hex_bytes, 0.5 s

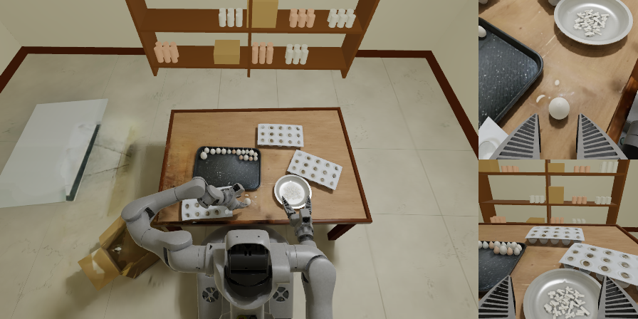R 271 1213 488, -2 35 94, 100 -1 2, 119. L 2 1300 507, 42 87 27, 55 0 -84, 53. Camera 1382, -1 86 51, 100 1 0

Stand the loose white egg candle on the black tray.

8008008008008008000307F081DAC77FB7FA8008C4
